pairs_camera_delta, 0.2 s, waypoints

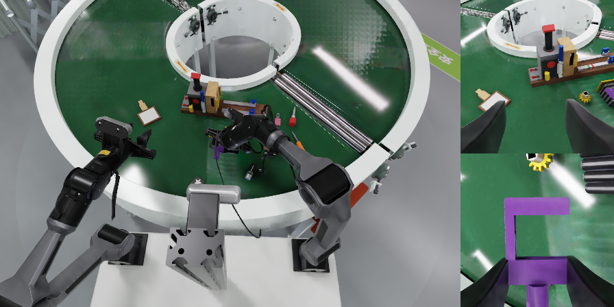R -38 -24 931, -50 25 83, 85 36 40, 47. L -251 -63 758, 26 -58 77, 94 32 -7, 51. Camera 921, 1 -47 -88

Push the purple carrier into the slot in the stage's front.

R: position x=+4 y=-19 z=-1 rotation rx=-3.3 ry=+1.0 rz=+11.5 grip=-43 | L: position x=+10 y=-11 z=+12 rotation rx=+1.0 ry=-12.0 rz=+13.1 grip=-5
